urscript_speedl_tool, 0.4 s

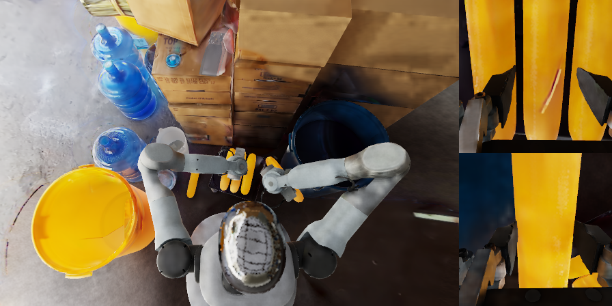R 252 1149 240, 30 93 22, -75 37 -54, 47. L 34 1306 321, 4 98 17, 97 0 -23, 56. Camera 1565, -1 95 31, 100 1 0

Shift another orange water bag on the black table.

speedl(in_tool([0.000, 0.000, 0.000, 0.00, 0.00, 0.00]), a=5) # right
rq_move(250) # right
speedl(in_tool([0.002, -0.001, 0.027, 0.00, 0.00, 0.00]), a=5) # left
rq_move(101) # left
